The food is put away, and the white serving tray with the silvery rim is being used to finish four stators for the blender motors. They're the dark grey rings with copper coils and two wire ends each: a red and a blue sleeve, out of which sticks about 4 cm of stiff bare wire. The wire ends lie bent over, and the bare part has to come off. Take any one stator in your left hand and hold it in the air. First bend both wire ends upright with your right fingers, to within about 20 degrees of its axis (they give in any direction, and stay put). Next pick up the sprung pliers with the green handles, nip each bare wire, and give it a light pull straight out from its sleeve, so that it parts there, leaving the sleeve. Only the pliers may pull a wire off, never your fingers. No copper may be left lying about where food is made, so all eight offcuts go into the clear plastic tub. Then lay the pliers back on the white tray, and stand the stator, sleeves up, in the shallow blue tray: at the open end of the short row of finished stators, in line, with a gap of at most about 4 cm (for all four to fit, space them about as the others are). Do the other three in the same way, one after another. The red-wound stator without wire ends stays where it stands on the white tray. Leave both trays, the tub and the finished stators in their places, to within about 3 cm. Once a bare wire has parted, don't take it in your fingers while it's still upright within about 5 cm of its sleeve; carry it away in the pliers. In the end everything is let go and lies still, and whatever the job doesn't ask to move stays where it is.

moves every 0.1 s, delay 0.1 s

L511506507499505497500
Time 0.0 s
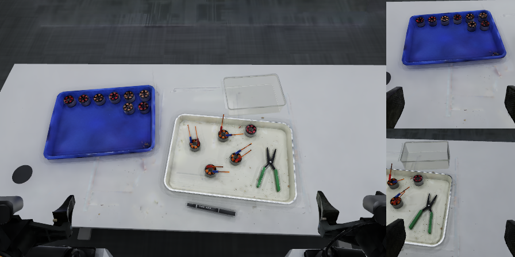C561 R573621279504555583600497497100 L426622279495560580600505502100

L522512514497511495500
L532517521496515493500
L537518524496517492500
L535515522497516492500
L535515522498516492461
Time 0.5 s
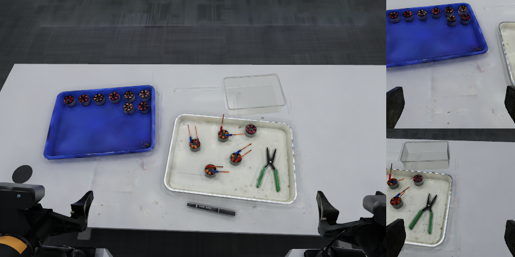C561 R573621279504555583600497497100 L435628285510564576599498488100

L536516523498516492461
L537517524499515492475
L537516524499514493494
L537516524500513493500
L537516524500512494500
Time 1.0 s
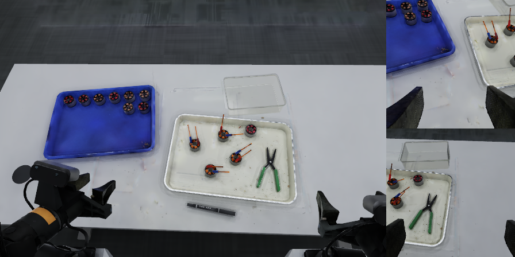C561 R573621279504555583600497497100 L449636294532565569594487468061

L528511518501509495500
L527511518500507497500
L529514520498506499500
L533518522496506500500
L525512518498504500500
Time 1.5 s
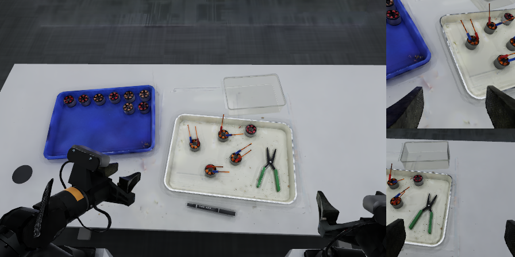C561 R573621279504555583600497497100 L461642301543566561588482457061

L526509520499503501500
L530511522499502502500
L534514525499502503500
L526509520500501503500
L526511520500500503500
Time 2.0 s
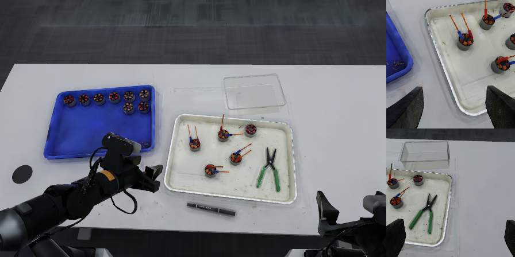C561 R573621279504555583600497497100 L472649308543571555587484454061

L529512521500500504500
L534516524500500506500
L526511519501499505500
L524513518502499506500
L524515518501499506500
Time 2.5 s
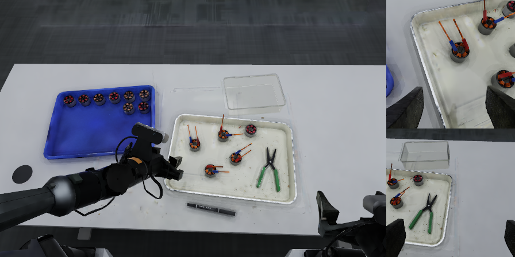C561 R573621279504555583600497497100 L484655316539574554588488454061

L525517519501499506500
L522515517501499506500
L515510511501499504500
L511509509501499504500
L509510507501499503500
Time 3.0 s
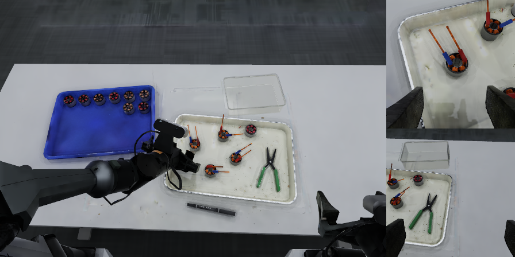C561 R573621279504555583600497497100 L491661322533577555589494455061

L508510507501500503500
L507509506501500503500
L507507506
L507506505501500502500
L507507505501500502500
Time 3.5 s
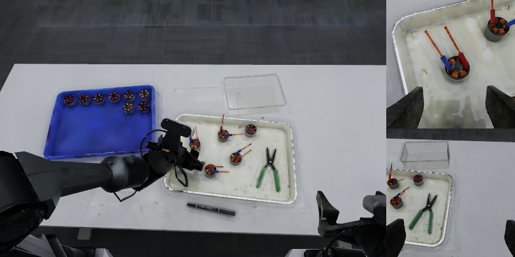C561 R573621279504555583600497497100 L494665325529578555590498456061

L507506505501500503500
L505505503
L503503502
L502501500
L503500500
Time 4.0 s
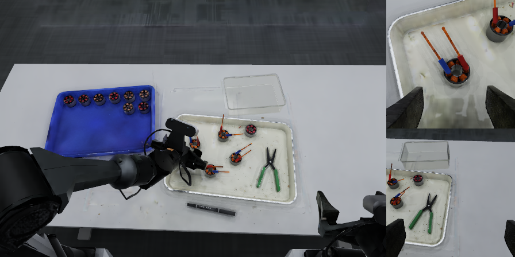C561 R573621279504555583600497497100 L495667326527579555590500456061

L503500501
L503500501
hold
hold
hold
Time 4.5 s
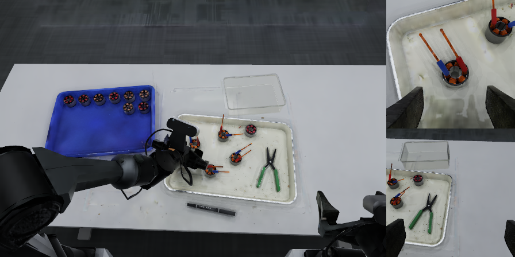C561 R573621279504555583600497497100 L496667326527578556590500456061

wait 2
L502507505
L505514511
L507520516
L508522519
L506520519
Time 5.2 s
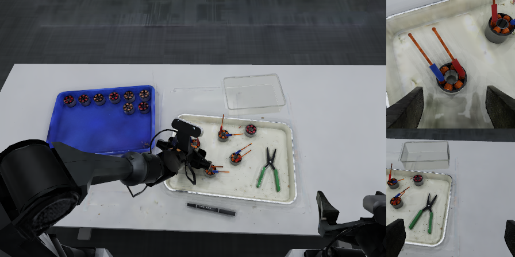C561 R573621279504555583600497497100 L498672329527579555589501454061

L504517517
L502509512
L500503507
R493504512501495501460 L498500504500499499460
R485508524501490503460 L498499503500499499460
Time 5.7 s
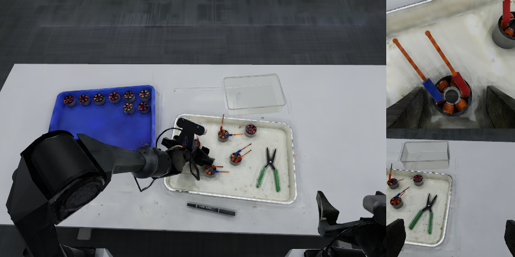C561 R573622279504555583600497497093 L500678333528579555589501454054

R479511535502485503460 L497499503500499499460
R475510539502483503460 L497499503500499500468
R475509540503483503460 L498499502500499500468
R476509540504486501462 L499500501500499500468
R476509540506489500478
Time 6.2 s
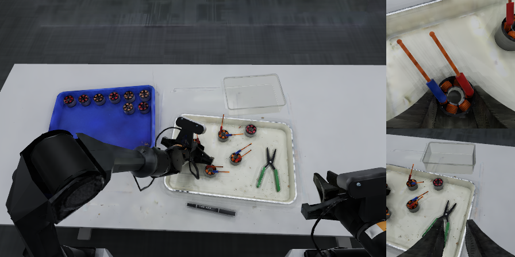C561 R565627292485555582599501517013 L500678333528579555589500455034

R477509541507492499500
R482505531506495499500
R481505531507495500500 L503492503500501498490
R480507533507494499500 L507484505501502497490
R479509535508493499500 L510479506501503496490
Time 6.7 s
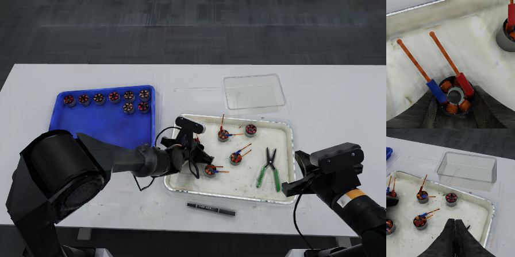C561 R557631305475550583596500529000 L500677334528579555590500456034

R481506534508494499500 L513477505501510498490
R484504525505492502500 L510485503500509499490
R481506527503488503500 L510486502499514501490
R483506521500487503500 L508489501499513502490
R478509524499484503500 L511486502500518503490
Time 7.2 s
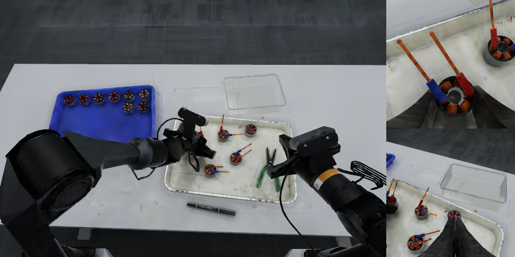C561 R552635317470544584593496535000 L503672336534578552585498447034

R475507527499483503500 L513483503500521503490
R476506530500484502500 L514482503500524503490
R479505529501486502500 L514481503500526503490
R482505526501487502500 L514482502500527502490
R484505524501488501500 L514482502500528502490
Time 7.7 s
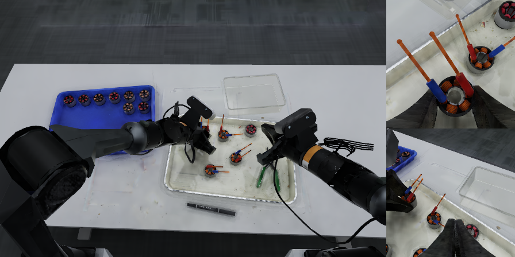C561 R544639328453546575585500553000 L508666339544580541567500426034

R486505521501490501500 L514484501500528501490
R487505519501491501500 L514486500499527501490
R489504517501492501500 L512488499498527501490
R490503516502493500500 L512488499498527501490
R493502510501495500500 L507493497498519500490
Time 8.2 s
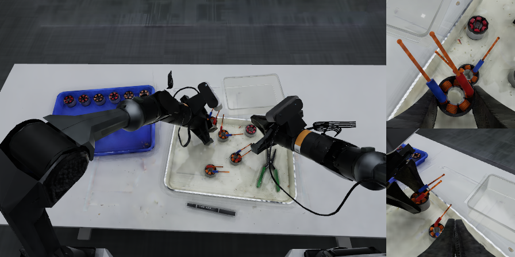C561 R539642335444546569578501562000 L513660342555579526541502409034

R494501509501496500500 L507494496498518500490
R494501508501496500500 L506495496498517500490
R494501508501496501500 L507493498499517500490
R495501505501497501500 L504495496499512500490
R496501505 L503496496499511500490
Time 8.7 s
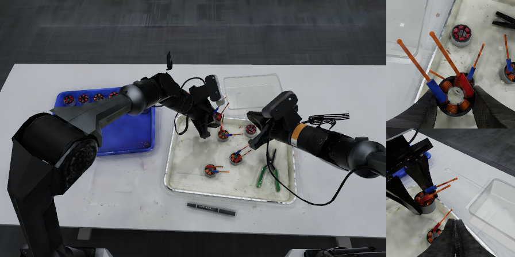C561 R537643338441545567575500566000 L516656344560579511517501401034

R496501505 L504495496498512500490
R496500506 L505494497498514500490
R495500506500498500500 L505493497498514499490
R496500506 L502496496498510500490
R497500504 L500498495498507500490
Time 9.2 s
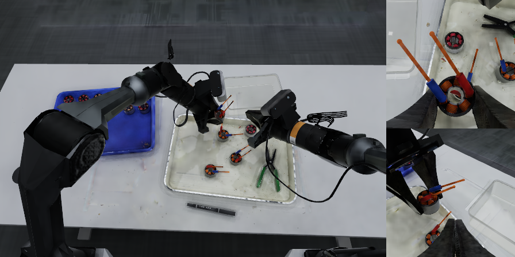C561 R537643340440545566574500567000 L518654344562578502503500400034

R498502502 L499500495499504501490
R498502501 L499500495499503501490
R498502501 L500500495
R498501501 L500500495
R498501501 L500500496
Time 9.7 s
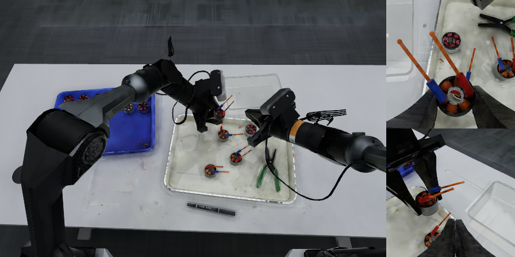C561 R536643340440545566574500567000 L518654344562579499499500400034

L500500497
L501500498
hold
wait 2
R494503507
R489508514
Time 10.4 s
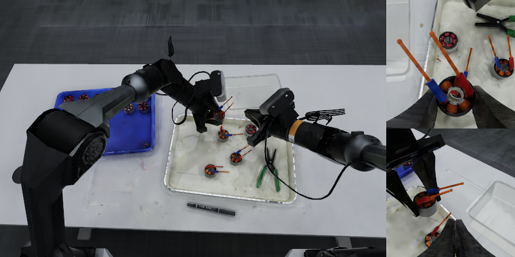C561 R536644341439546565573500568000 L518654343561579498498499400034

R485511520
R484513524501501500500
R487512522
R491510518
R493499509
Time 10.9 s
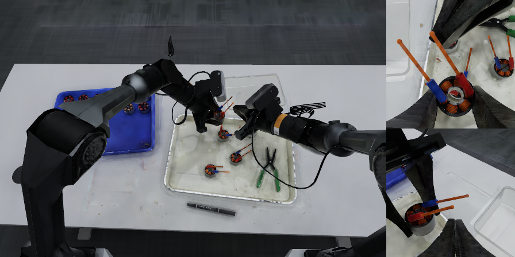C561 R529648348438545564572502569000 L518654343561579498498499400034

R493489501
R492483496
R491478493
R488479491
R486481489
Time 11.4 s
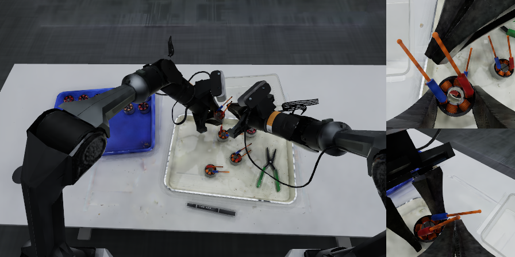C561 R524645347438546564572501569000 L518654343561579498498499400034

R486487488
R488491488
R494496492
R499498495
R512498500
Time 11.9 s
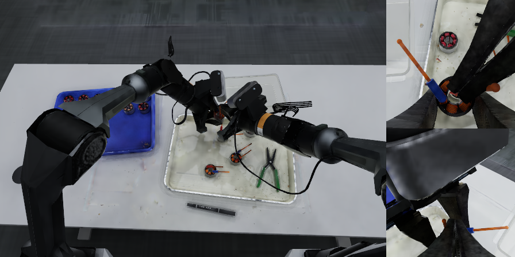C561 R518641344438545564572501569000 L518654343561579498498499400034

R522497502501502499500
R526500504
R526504506
R520509510
R515517513
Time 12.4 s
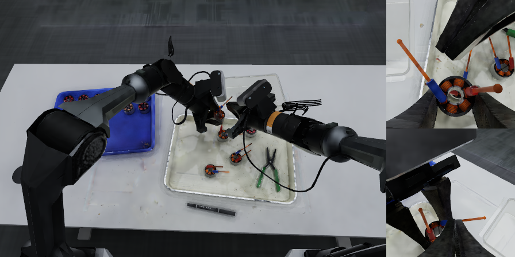C561 R525641346439545566573500568000 L518654343561579498498499400034

R509521518
R506519523
R503514523
R503510520
R503505513
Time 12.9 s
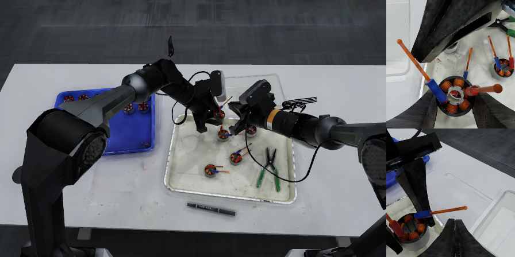C561 R527650352438546564572501569000 L518654343561579498498499400034

R504501508
R502490503
R499480500
R495475497
R492472494
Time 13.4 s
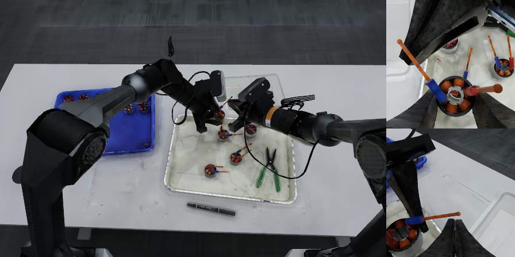C561 R526650354439546564573501568000 L518654343561579498498499400034

R489477491
R489482491
R491487492
R494490493
R496493494
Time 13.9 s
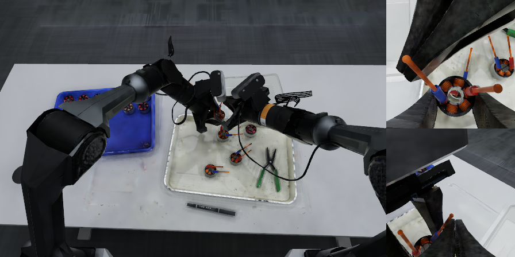C561 R521642351438545565572500569000 L518654343561579498498499400034

R496495494
R496496494
R496496493
R498497494
R500497495
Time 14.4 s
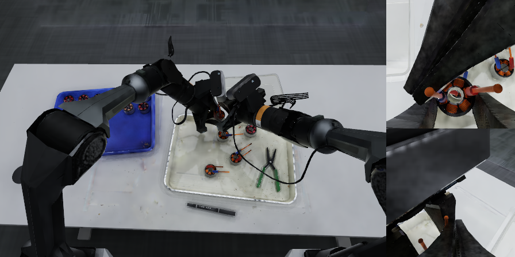C561 R518641349438545565573501568000 L518654343561579498498499400034

R502498497
R503498498
R503498498
R503498498
R503499499
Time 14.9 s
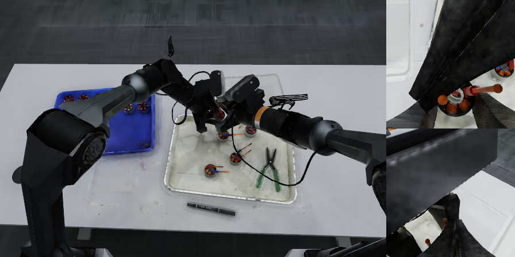C561 R518641349439545565573501568000 L518654343561579498498499400034

R502499500
R502500500
hold
R509502496501502499500
R517503492501504498500
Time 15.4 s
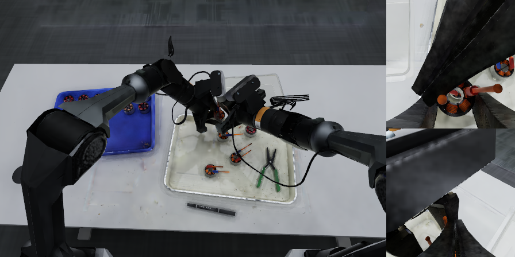C561 R518640348440545566574500568000 L518654343561579498498499400034

R525508484498511497500
R529510479496517497500
R531514475492521497540
R530517472490521497540
R522512480493515498540
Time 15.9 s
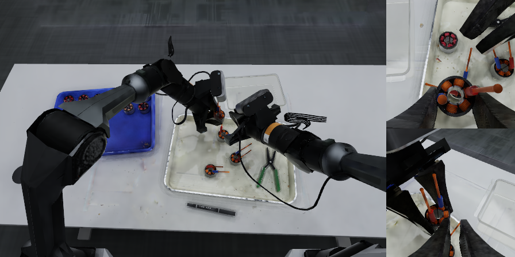C561 R528644339454551573585500553020 L518654343561579498498499400034

R522513479493514499540
R523514476494515500526
R522513476494514500511
R524515475494515500500
R525515474494516501500
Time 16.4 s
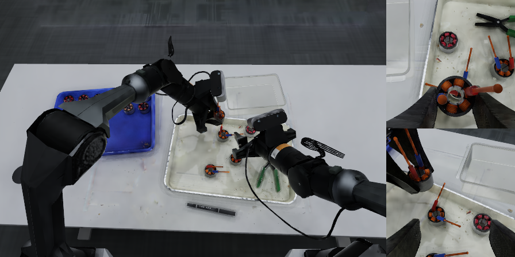C561 R537650329471559575594503534069 L518654343561579498498499400034

R523514475495515501500
R525514476495516500500
R526513477495517499500
R523511481495515499500
R521513483494514498500
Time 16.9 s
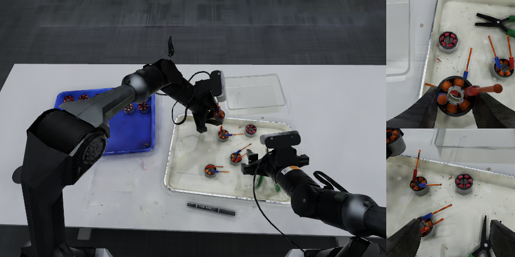C561 R545656318484566574599506516069 L518654343561579498498499400034

R518513486494513498500
R516512488495512497500
R514510491496510497500
R512510494496508496500
R510511496495507496500
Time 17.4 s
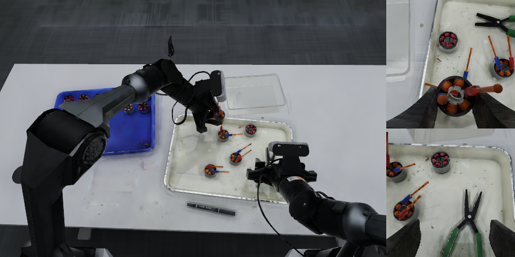C561 R552660311497572569600507497069 L518654343561579498498499400034

R508512497495506495500
R506510498496506495500
R504508500497506496500
R504508501497506496500
R503506501498505497500
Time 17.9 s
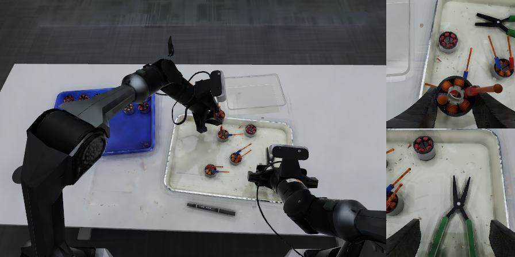C561 R554665309506577563599502488069 L518654343561579498498499400034

R502504502499503497500
R501501503
R501500504
R501500504
R501500504
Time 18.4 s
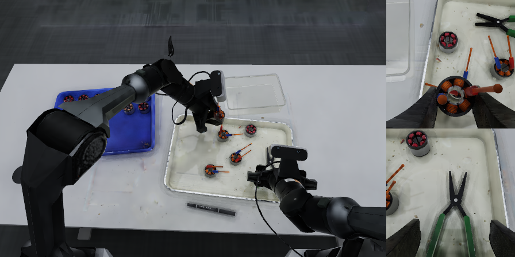C561 R554666308508578561599501485069 L518654343561579498498499400034

R501500503
R500499502
hold
hold
hold
